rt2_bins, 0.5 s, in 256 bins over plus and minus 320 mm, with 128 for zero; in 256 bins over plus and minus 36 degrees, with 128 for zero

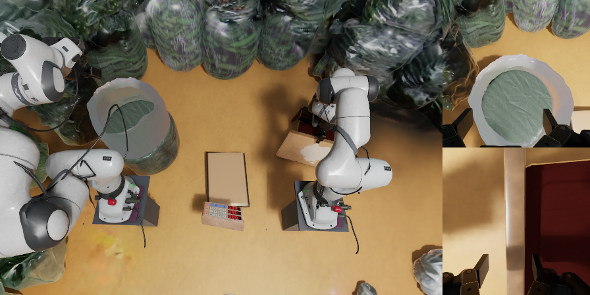R 446 -636 275, -25 8 -97, 93 -26 -26, 59. L 354 532 907, 50 -1 -87, 1 -100 2, 88. Camera -299 -1 1665, 43 0 -90, 3 -100 2

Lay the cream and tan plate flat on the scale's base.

0 128 128 127 128 128 128 86 128 128 128 128 128 128 0
